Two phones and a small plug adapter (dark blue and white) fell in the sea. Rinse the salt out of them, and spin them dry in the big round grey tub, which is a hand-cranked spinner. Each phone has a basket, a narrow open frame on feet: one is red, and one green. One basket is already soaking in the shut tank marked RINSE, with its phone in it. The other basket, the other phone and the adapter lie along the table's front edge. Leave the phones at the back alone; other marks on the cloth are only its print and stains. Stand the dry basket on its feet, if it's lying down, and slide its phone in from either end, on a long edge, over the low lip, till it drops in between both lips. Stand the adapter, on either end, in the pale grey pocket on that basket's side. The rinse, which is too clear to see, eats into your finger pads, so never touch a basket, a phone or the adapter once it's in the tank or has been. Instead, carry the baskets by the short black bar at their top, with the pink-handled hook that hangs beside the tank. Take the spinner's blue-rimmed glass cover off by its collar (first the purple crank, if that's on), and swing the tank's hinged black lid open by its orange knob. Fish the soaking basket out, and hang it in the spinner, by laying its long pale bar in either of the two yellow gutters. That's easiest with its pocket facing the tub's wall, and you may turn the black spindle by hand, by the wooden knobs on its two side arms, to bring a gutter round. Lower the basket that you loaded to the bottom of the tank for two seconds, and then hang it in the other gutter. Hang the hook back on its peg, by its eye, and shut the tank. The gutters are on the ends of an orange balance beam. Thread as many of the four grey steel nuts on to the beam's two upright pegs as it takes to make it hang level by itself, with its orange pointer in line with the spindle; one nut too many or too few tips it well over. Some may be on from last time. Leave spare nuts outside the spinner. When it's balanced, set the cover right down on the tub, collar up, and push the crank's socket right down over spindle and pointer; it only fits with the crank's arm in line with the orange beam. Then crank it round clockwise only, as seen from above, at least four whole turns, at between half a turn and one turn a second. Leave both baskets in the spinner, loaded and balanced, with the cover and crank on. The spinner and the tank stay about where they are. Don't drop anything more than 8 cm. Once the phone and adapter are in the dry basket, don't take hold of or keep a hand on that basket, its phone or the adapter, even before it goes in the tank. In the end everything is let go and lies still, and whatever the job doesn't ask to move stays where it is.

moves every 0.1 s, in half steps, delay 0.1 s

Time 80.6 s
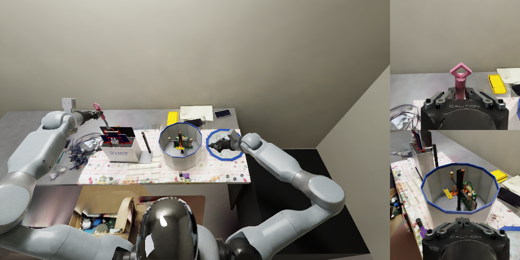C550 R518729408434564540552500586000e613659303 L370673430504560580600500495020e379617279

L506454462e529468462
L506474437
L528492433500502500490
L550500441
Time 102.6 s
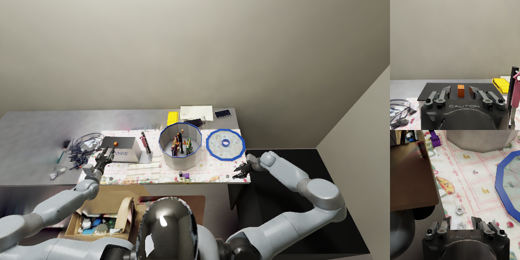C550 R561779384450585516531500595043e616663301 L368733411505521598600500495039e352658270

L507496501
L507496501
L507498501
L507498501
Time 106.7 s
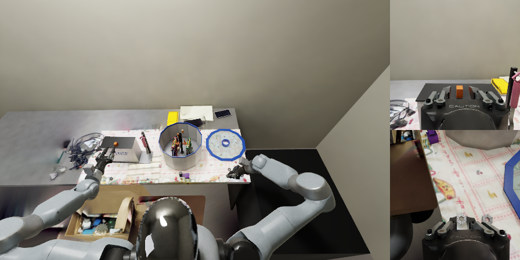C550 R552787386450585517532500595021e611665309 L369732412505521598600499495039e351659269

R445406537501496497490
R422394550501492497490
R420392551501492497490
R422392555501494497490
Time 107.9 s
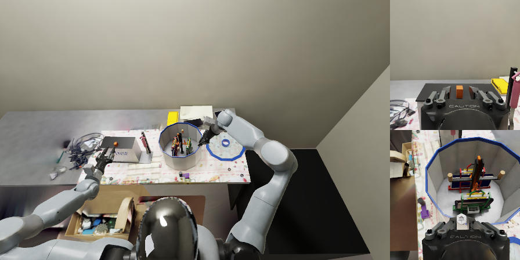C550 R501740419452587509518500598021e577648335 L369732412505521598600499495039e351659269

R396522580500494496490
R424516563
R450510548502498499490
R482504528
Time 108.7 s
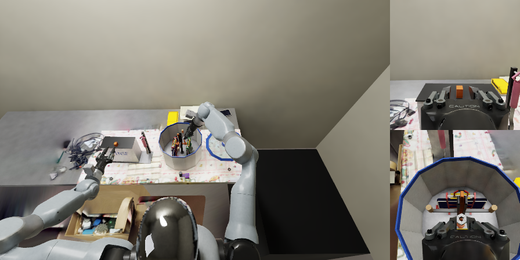C550 R480744433454588506513500599021e550658349 L369732412505521598600499495039e351659269

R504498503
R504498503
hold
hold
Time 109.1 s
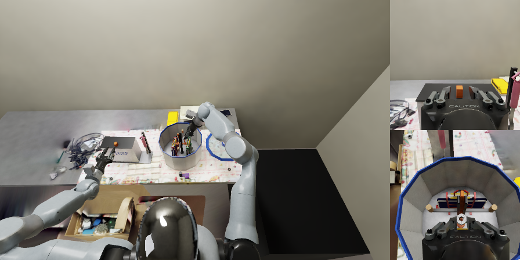C550 R480744433454588506513500599021e550658349 L369732412505521598600499495039e351659269

hold
R496508502
R492516502
R490522502
R492522502
R498520501
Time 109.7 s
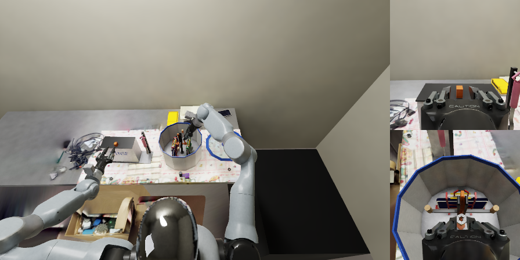C550 R479747434454589506513500599021e549660349 L369732412505521598600499495039e351659269

R500518500
R502518499e508520503
R503518501e511522504
R502516499
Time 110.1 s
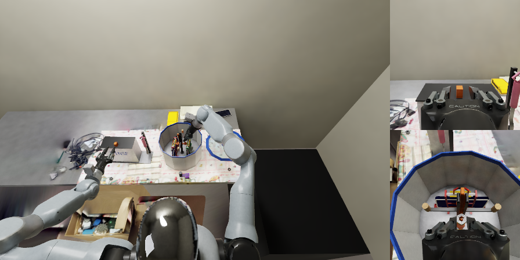C550 R479750434454589506513500599021e550662350 L369732412505521598600499495039e351659269

R502516499
R503510501
R502506499
hold
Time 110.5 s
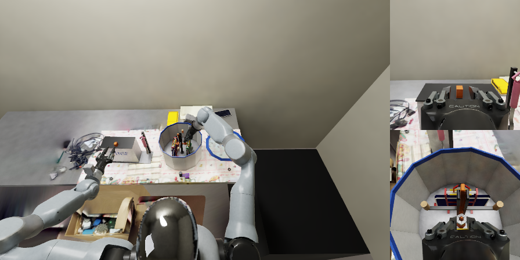C550 R479753434454588506513500599021e551664350 L369732412505521598600499495039e351659269

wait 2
R501500502500500500514
R500500500500500500511
R500500500500500500510
hold
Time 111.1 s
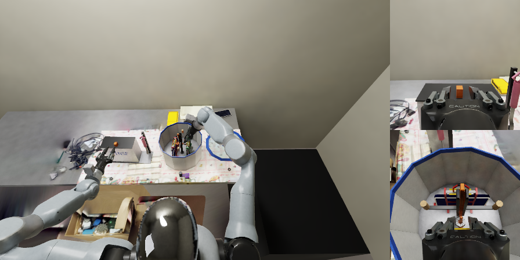C550 R479753434454588506513500599030e551664350 L369732412505521598600499495039e351659269

hold
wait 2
R504480500
R511460499
R524436500
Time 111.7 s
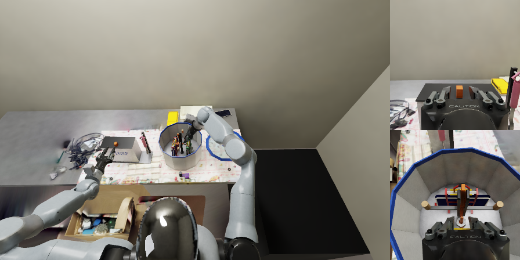C550 R480751433454588506513500599031e551663350 L369732412505521598600499495039e351659269

R534424497
R536430496
R533444495
R520474495
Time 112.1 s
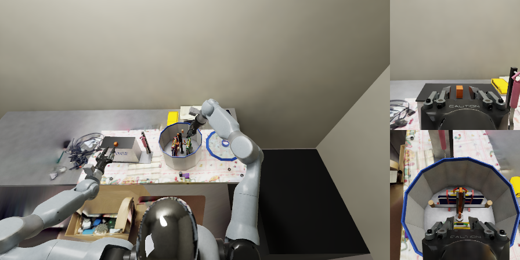C550 R486737433453588506513500599031e555656347 L369732412505521598600499495039e351659269

R506492499
hold
hold
hold
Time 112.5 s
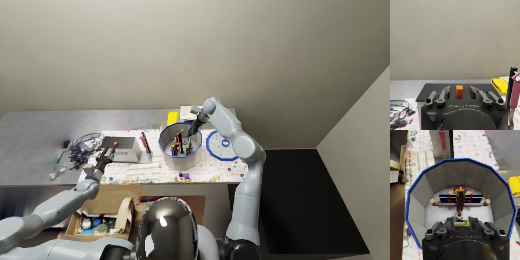C550 R487734433453588506513500599031e557654346 L369732412505521598600499495039e351659269

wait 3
R524504486500496500500
R547508473499490503500
R583512456499484503500
R602516440499480503500
R613520431499478503500
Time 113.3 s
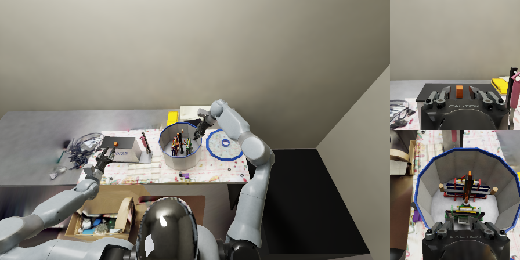C550 R499737426452588502504500600031e567654343 L369732412505521598600499495039e351659269

R613522431499476503500
R609530431499478503500
R609536435499478503500
R606548434499478503500
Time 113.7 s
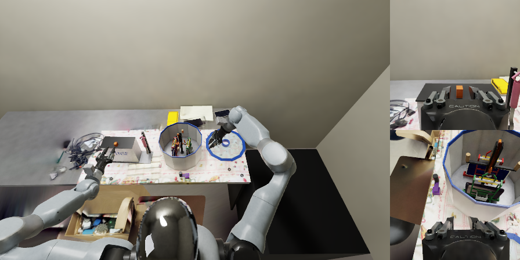C550 R523743412451587493488501599031e584654335 L369732412505521598600499495039e351659269

R603558438499480503500
R601572437497482504506
R596578441497482504506
R594584442499482503507
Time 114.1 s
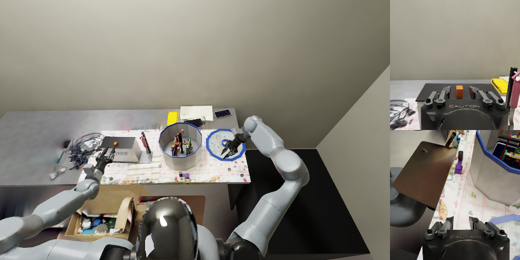C550 R542753402451586487474500597033e594658328 L369732412505521598600499495039e351659269

R596584446499482503500
R592580447499484503505e518532491
R591580450498484501500e513534494
R569560463498488501500
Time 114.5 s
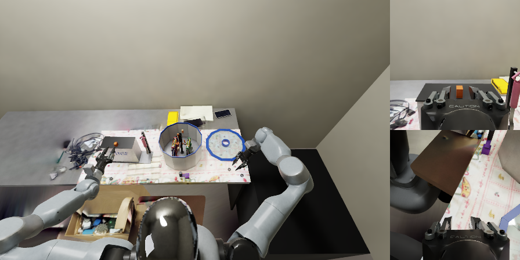C550 R564772389452585478459500591040e600667325 L369732412505521598600499495039e351659269

R549542472498494501500
R522518490
R507506497
hold
